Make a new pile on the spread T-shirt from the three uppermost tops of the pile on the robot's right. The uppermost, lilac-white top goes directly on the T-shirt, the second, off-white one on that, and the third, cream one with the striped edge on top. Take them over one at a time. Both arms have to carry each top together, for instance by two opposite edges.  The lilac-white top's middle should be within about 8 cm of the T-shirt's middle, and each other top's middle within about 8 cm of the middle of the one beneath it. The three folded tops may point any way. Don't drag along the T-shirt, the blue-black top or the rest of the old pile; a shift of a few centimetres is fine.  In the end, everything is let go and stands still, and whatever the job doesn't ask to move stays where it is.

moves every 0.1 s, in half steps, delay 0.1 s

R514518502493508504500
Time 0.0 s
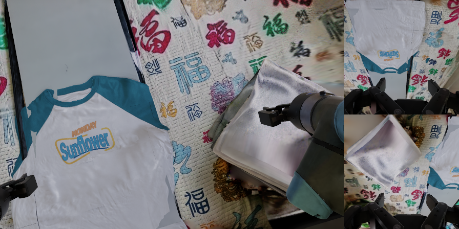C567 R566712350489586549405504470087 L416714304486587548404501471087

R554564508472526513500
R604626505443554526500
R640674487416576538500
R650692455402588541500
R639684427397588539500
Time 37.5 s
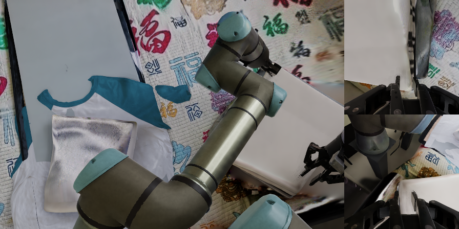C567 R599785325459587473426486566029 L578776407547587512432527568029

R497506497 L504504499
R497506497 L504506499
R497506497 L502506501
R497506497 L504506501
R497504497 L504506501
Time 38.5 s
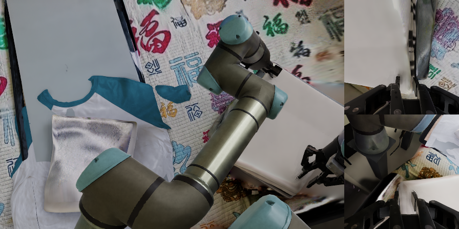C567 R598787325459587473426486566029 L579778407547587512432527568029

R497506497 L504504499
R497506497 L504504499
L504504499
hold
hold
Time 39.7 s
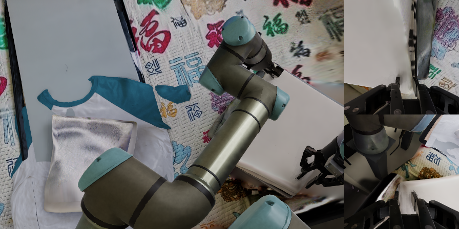C567 R598788324459587473427486567012 L580779407547588513432526568013

R500500500500500500487 L498500499500500500486
R502500501500500500490 L498500499500500500490
R500500500500500500490 L498500499500500500490
R502500501500500500490 L498500499500500500490
hold
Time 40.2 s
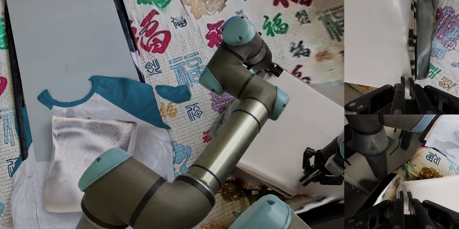C567 R598788324459587473427486567010 L580779407547588513432526568010

hold
hold
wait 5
R500488500500496500490 L490490497498496501490
R500476500498494501490 L485480496498494501490
R499466502498492501490 L478472496498492501490
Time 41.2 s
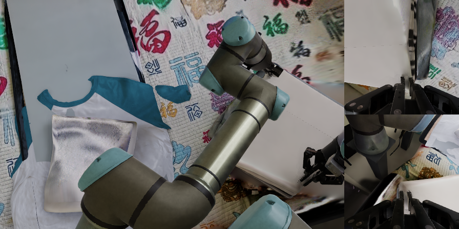C567 R598785324460587471425487565010 L579778407546588513430526566010

R498466501497494503490 L480466499498494501490
R498468501497494503490 L478466498498494501490
R498466501497494503490 L478464496498494501490
R499468502498492501490 L478462498499492502490
R500478500 L484476498499494502490
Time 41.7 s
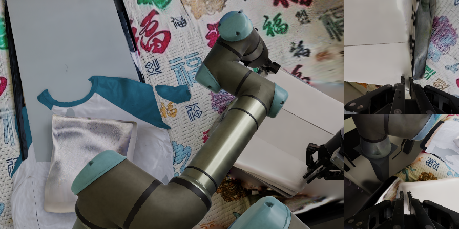C567 R598779325459586468423487562010 L575772406544589513427527563010

R498478499499494502490 L484476500500494500490
R497476497498494501490 L482470499500494500490
R498466499498492501490 L477462500498492501490
R498466499498494501490 L478464498498492501490
R500466500497494503490 L477462500499492502490
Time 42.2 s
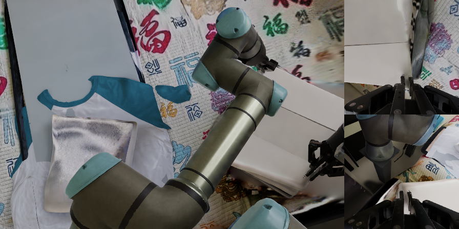C567 R598773325461585465420487558010 L571768406542590513423527558010

R498468499497494503490 L476462498500492500490
R498468499497492503490 L475464500499492502490
R498478499498494501490 L481474501
R500490500 L489484501
R499500498 L495490503
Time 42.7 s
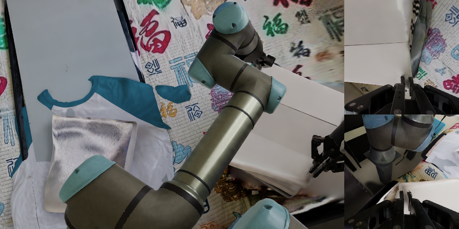C567 R598767325461584462417486555010 L568763405541590514421527555010

L495490503
L497492503
L497492503
L497492503
L498494501
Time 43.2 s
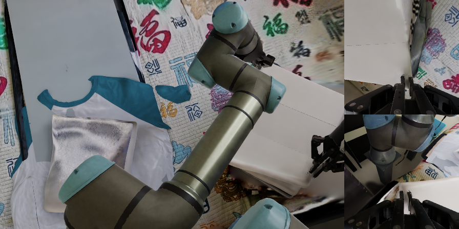C567 R598767325461584462417486555010 L568763405541590515421527555010

L498496501
L498496501
hold
hold
R492500498 L488500499
R486498498498496501490 L476500498498496501490
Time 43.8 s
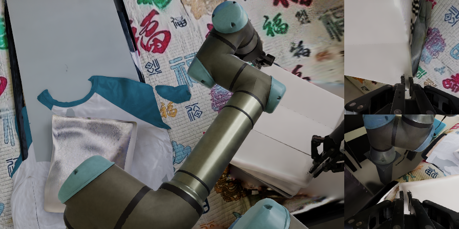C567 R598767325461584462417486555010 L567762405541590515421527555010

R480498499 L466500495
R479498501498494501490 L464500495498494501490
R481500501498494501490 L465502493499494502490
R479500501498494501490 L464502495499494502490
R479500501498494501490 L467502493498494501490
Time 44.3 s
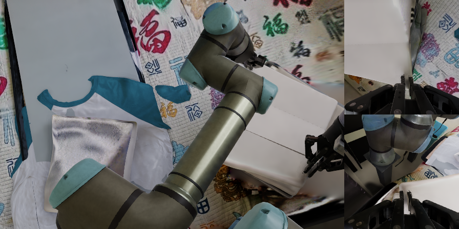C567 R593767325462583459415487551010 L560762404539591515418526551010

R481500501 L470502494
R481500501499496502490 L470500494498496499490
R481500501499496502490 L471500492498496499490
R479498501497494503490 L469500492498494501490
R479498501497494503490 L469502494498494501490
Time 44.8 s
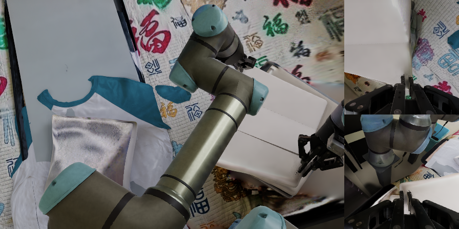C567 R589767326463582456414486548010 L553763402538591515416527548009

R479498501 L469502494498494501490
R479500501499496502490 L467504491
R479500501498496501490 L467502491498494501490
R481500501 L471502492
R481500501498496501490 L470500494498494501490
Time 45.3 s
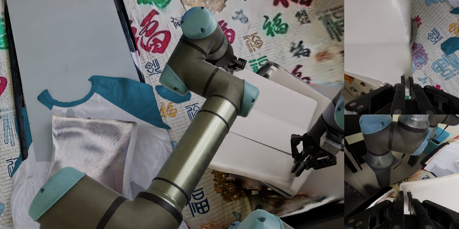C567 R585767326463581454412486546009 L546763401536592515414526544009

R481498501499494502490 L471502492
R479498501498494501490 L467502493498494501490
R481498503498494501490 L467502493
R481500503 L467502493498494501490
R479500503499494502490 L467504491
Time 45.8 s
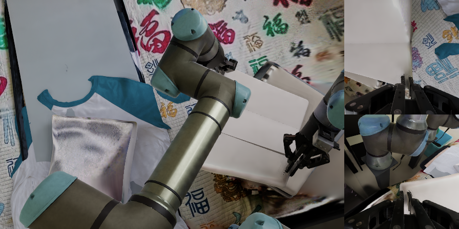C567 R581766326465580451410486542009 L538764399535593515412526540009

R479500501498496501490 L469502492498494501490
R481500501498494501490 L470502494
R483500502 L470502494499494502490
R481498501499496502490 L469504494498494501490
R479498501497496503490 L467502493498494501490
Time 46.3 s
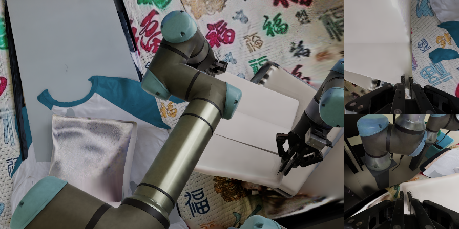C567 R577766326466579449409486539009 L532764398533593516410526537009

R479498501497494503490 L467502493
R481500501498494501490 L467502491499496502490
R479500501499494502490 L467502493499494502490
R479500501498496501490 L467500493498494501490
R481500501498496501490 L470502494498494501490
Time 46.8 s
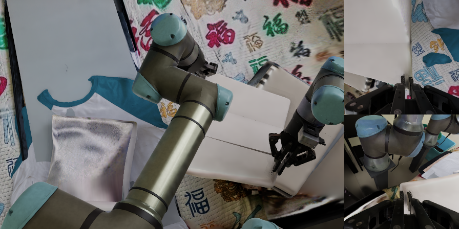C567 R572766326467578447408485535009 L524765397531594516409525533009

R481500501498496501490 L471502492
R479500501 L469504494499496502490
R477500500498496501490 L466502495498496499490
R477500500 L466504495
R477500500498496501490 L467504493498496501490
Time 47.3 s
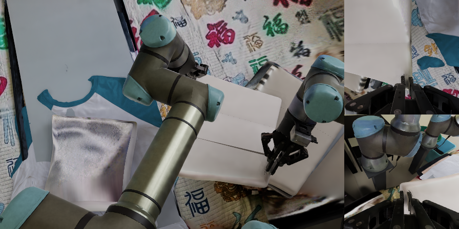C567 R568766326468577444407485533009 L518765396531594515408525529009

R477500500498496501490 L465504493
R477502500 L464502495499494502490
R480502499498496501490 L469504494
R478502498 L470504496
R476504498 L468504496499498502490
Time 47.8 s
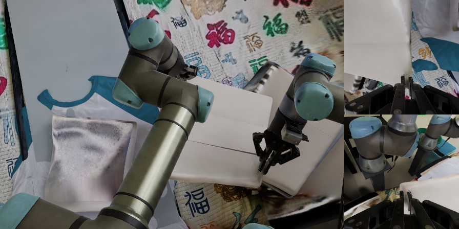C567 R563767327469576443406484530009 L511766394529594515407525527009

R472504497499498502490 L466504497
R474504497 L464504495498496501490
R472504497498496501490 L464506495
R472504497 L464506495
R472506497 L464506495
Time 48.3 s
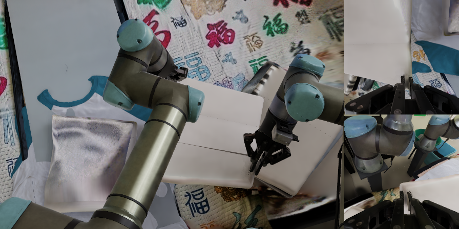C567 R557767326469575442406484528009 L503767393528595514406524524009

R476504498 L470504496
R476506498 L470504496500498500490
R472506497 L469506498
R468506496 L466506497
R469506494498498499490 L466506497
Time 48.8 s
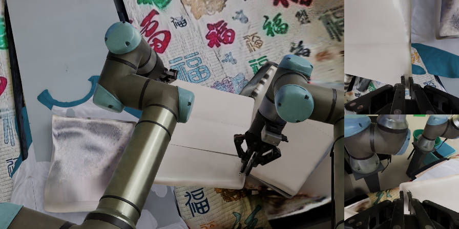C567 R551768326470575442406484528009 L497768392528595515406524524009

R469506494 L466506497
R468508496 L466506497
R468508496 L466506497
R474508495 L470504496
R474506495 L470506496500498500490
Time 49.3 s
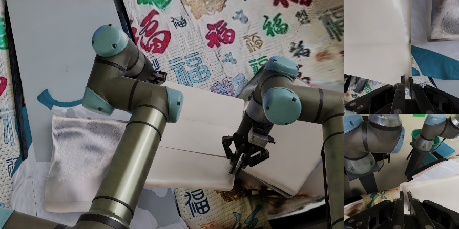C567 R544770325470575441405484528009 L489770391528595515406524524009

R472506495 L469506498
R468506496 L466506497
R468508496499498502490 L466504497
R468508496 L466506497
R468508496 L466506497
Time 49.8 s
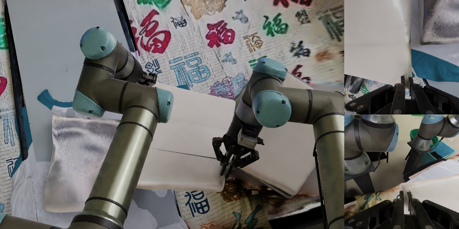C567 R537771325470575441405483527009 L482771390528595515406524523009

R469508494 L468506498
R472506495 L470506496
R472506495 L470506496
R472506495 L470506496499498502490
R468508496 L468504498
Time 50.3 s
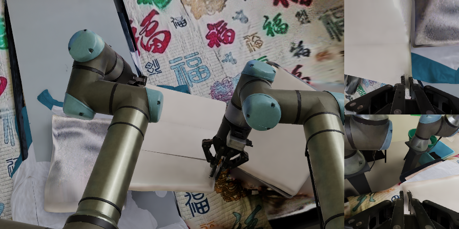C567 R531772324470575441405483527009 L476772390528595515406524523009

R468508496 L466506497
R468508496 L464506495
R469506494 L466508495
R469506494 L466506495
R472506495498498499490 L470506496
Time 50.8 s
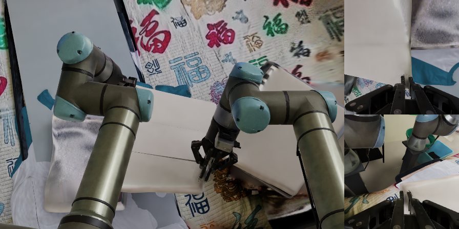C567 R524774323470575441405483527009 L468774389527595515405524522009

R472508495 L470506496
R472508497 L469506498
R468508496 L468506498
R468506496 L468508498
R468506496 L466508495
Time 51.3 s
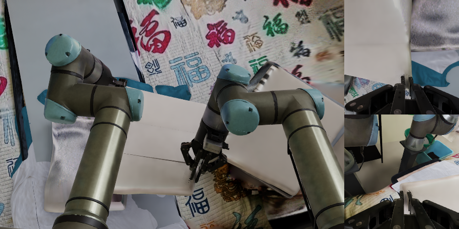C567 R517775323471575440405484526009 L462775388527595515405524522009

R468506496 L466508497
R468508496 L466510495
R472506495 L471508499
R474506495498498501490 L470510496500498500490
R472506497 L469510498
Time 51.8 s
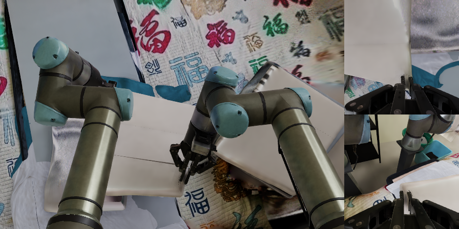C567 R511776322471575440405483526009 L455776387527595515405524522009

R468506496 L466510497
R468506496 L468508498
R468506496 L468510498
R468508496 L466512495
R468508496 L466512495
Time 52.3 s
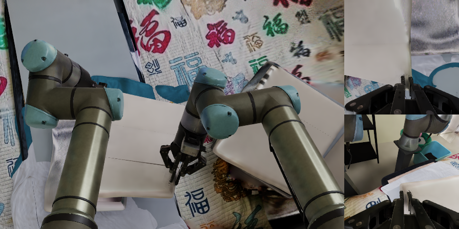C567 R503778322471574440405483525009 L447777386527595515405524521009

R472506495 L470510496498498501490
R472506495 L472510497
R472506497 L469510498
R468506496 L468510498
R468506496 L468510498
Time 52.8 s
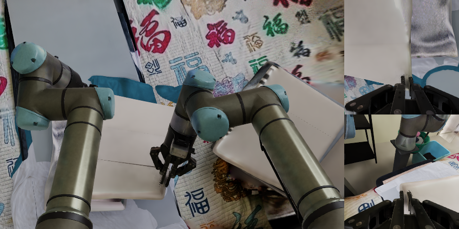C567 R497779321471574440405483525009 L440779385526595515405523520009

R468506496 L468508498
R468508496 L468508498
R468506496498498499490 L466510497
R472506495 L471508499
R472508497 L471510499
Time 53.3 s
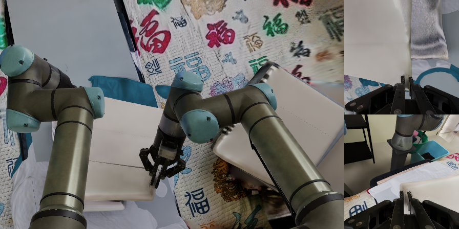C567 R489781320472574439404483524009 L433780384526595515405523520009

R472510495 L473512499
R470512496 L468514498
R470512496 L469514498
R470512496 L469512498
R469512494 L469512498
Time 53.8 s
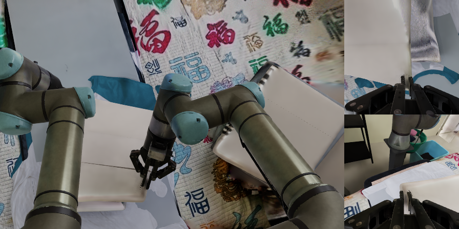C567 R484783320472574439404483524009 L427783384526595514405523520009

R468510496 L469512500
R476508496 L477510500500498500490
R480512497 L480516499
R480518497 L480520499
R474524495 L474526497
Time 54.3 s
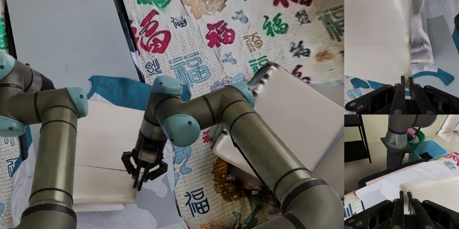C567 R478785319472574439404483524009 L421785383526595515405523519009

R474524495 L474526497
R476522496 L476526498
R476522496 L476526498
R478522496498498501490 L478526498
R483516495 L484518500
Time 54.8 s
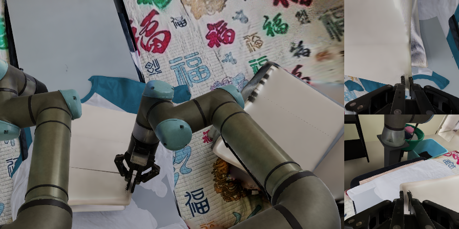C567 R473790319472574439404483524009 L415790382526595515405523519009

R486516496 L488520499
R488516497 L490520499
R488520497 L489522501
R490518497 L490522499
R491518496 L492520500
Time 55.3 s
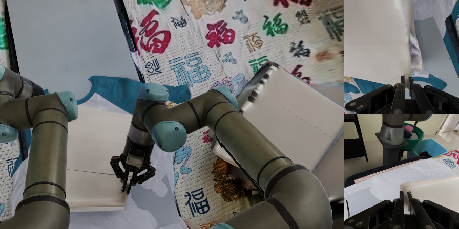C567 R470794319472574439404483523009 L413793382526595515405523519009

R491516496 L492518498
R493514496 L494518498
R493514496 L494516498
R495512497 L494516498
R493512496 L494514498
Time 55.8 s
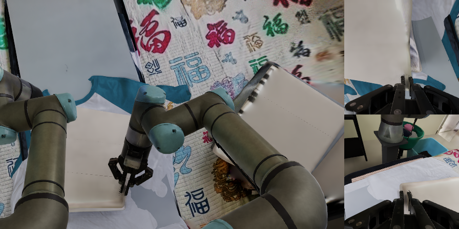C567 R468797318472574439404483523009 L411796382526595515405523519009

R495510497 L496514499
R495510497 L496512501
R497508497 L496512499
R497508497 L496512499
R497508497 L498510501
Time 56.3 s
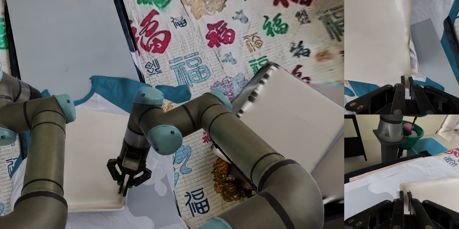C567 R467798318472574439404483523009 L410798382526595515405523519009

R497508497 L498510499
R497506497 L498510499
R497506497 L498508499
R497506497 L498510499
R497508497 L498508499
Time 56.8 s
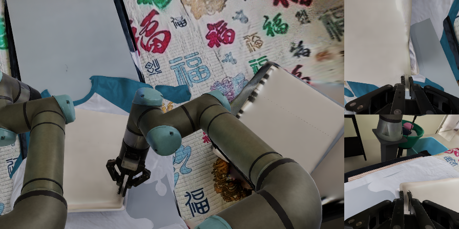C567 R467799318472574439404483523009 L409799382526595515405523519009

R497508497 L498510499
R497506497 L498510499
R497506497 L498510499
R499506498 L498510499
R499506498 L498508499
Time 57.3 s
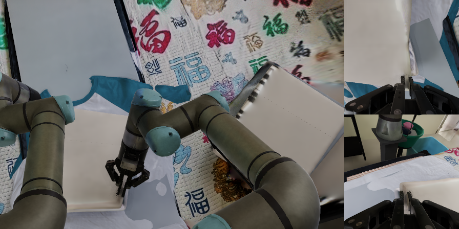C567 R466800318472574439404483523009 L409800382526595515405523519010

R499504498 L498508499
L498506499
L500506500
L500504500
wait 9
R501502498500500500520 L502504501500500500520
R501502498500500500520 L502504501500500500520
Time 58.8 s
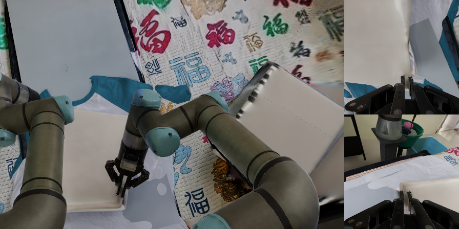C567 R466801318472574439404483523010 L408800382526595515405523519010

R501502498498500499520 L502504501500500500520
R498500499500500500511 L502504499498500499511
L502504499
L502504499
hold
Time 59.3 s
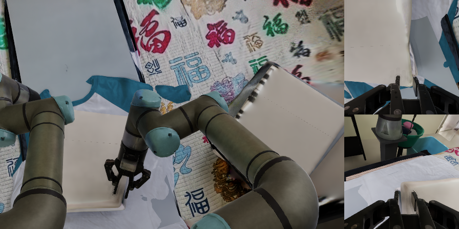C567 R466801318472574439404483523029 L408801382526595514405523519029

hold
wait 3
R502488501 L498490499
R504476501 L498482499
R504466501 L496474499
R503466503 L496470501
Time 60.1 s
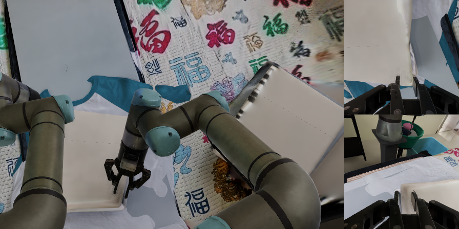C567 R466798318472574438404483523029 L408799382526595514405523519029

R503466503 L494470500
R503466503 L494470498
R503466503 L494470498
R505466503 L496470499
R503478503 L496478499
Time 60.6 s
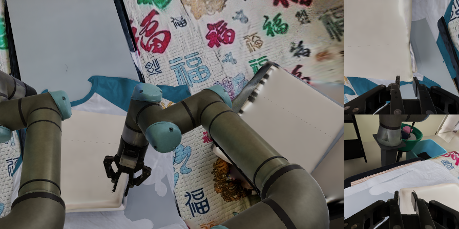C567 R467790318472574438404483523029 L408794382526596514405523519029

R503478503 L496478499
R503476503 L496476499
R503466503 L496470499
R503466503 L494470498
R503466503 L494470498
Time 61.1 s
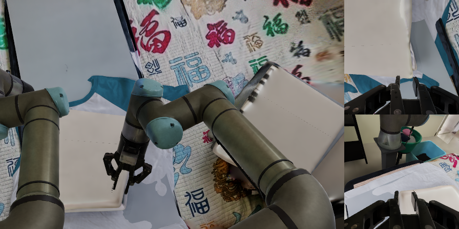C567 R467784318472574438404483523030 L407789382526596514405523519029

R505466503 L494470498
R505466503 L496470499
R503466503 L496472499
R503478503 L496478499
R501490502 L496486499
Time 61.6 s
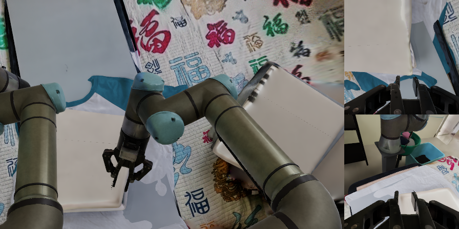C567 R468777318472574438404483523030 L406784381526596514405523519029

L498492499
L500494500
L500496500
L500496500
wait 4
R507500506
R527500524502504501500
R557500550504508499500
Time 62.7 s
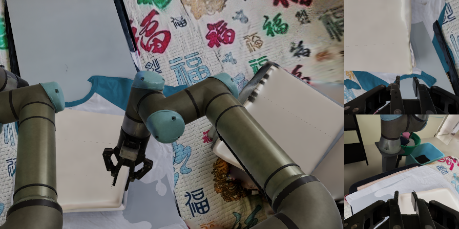C567 R470777320471574439404483524030 L406784382526595514405523519029

R590498575506512500500
R623498592509514498500
R652496598511518499500
R679496599511520499500
R702496590511522497500
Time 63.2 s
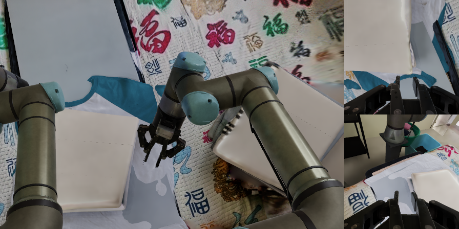C567 R498776340465578448408481534030 L406784382526595514405523519029

R720496576511522497500
R732496555512524495500
R739496534510524494500
R738496509508524492500
R730496484506522493500
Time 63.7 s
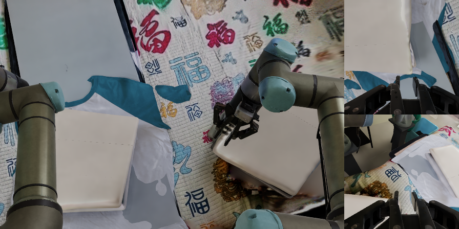C567 R549775352461584462415482549030 L406784382526595514405523519029

R712494463504522493500
R694496446502522494500
R670494435502520494500
R647496429502518494500
R620496430501514496500
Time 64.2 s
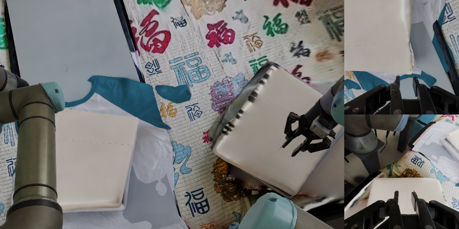C567 R592774341459586471423485562030 L406784382526595514405523519029

R593498438499512496500
R565498449499508498500
R538498466
R515500483
R501500496
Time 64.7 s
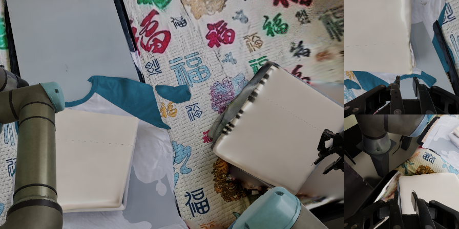C567 R607773331460587473426487566030 L406784382526595514405523519029

hold
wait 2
L521498516501502498500
L578490556503510495500
L672480609509520490500
L769472647511530482500
